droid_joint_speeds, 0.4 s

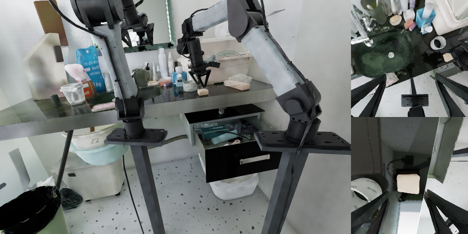R joints 45 132 124 -86 9 108, 327 35 367, 7 -15 -99, -89 -45 0, 71. L joints 12 77 98 -84 6 10, 275 289 566, 46 -1 -89, 0 -100 1, 98. Camera -412 -2 539, 88 22 -42, 20 -98 -10

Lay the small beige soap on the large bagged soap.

[-0.02, -0.02, -0.29, 0.27, -0.01, 0.04, 0.28, 0.00, 0.00, 0.00, 0.00, 0.00, 0.00, 0.00]
